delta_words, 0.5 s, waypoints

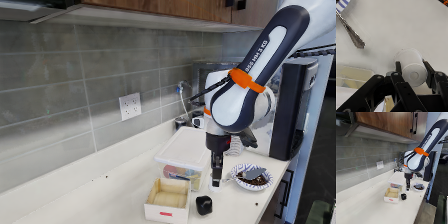R 139 409 521, 0 100 -3, -21 -3 -98, 33. Camera 526, -1 32 95, 100 4 0

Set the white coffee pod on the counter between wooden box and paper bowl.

R right 52 down 27 away 17 tipaway 1 cw 18 close 33
